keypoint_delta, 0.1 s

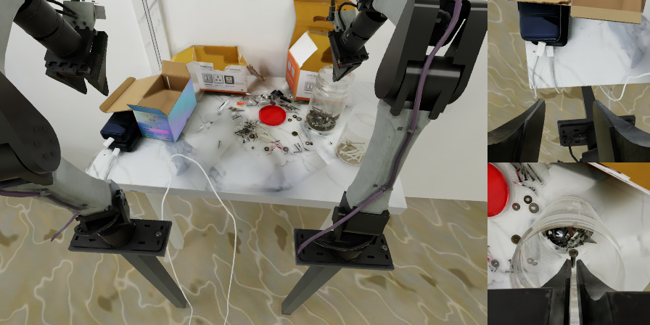R 269 402 636, -12 89 44, 96 0 27, 5. L -314 333 464, 7 89 45, 99 -1 -14, 46. Camera 571, 2 78 62, 100 -2 0

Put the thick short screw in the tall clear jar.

R494494500500495508491495506 L500500500495500501504500499
